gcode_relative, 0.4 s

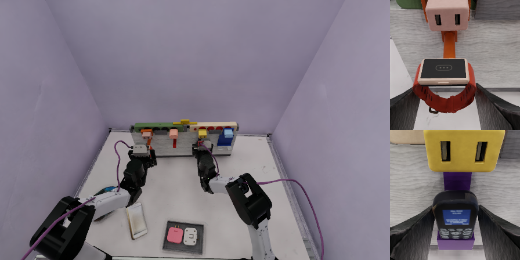R 533 -70 172, 99 6 10, 6 -100 2, 50. L 452 206 188, 100 6 -6, 6 -100 1, 64. Camera -46 -24 880, 69 -1 -72, 1 -100 3

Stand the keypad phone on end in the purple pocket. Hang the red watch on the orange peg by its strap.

T1 G91 G1 X4.8 Y0.0 Z-10.0 A-0.5 B3.1 C0.1 S8.6
T2 G91 G1 X0.0 Y0.0 Z0.0 A0.0 B0.0 C0.0 S62.0
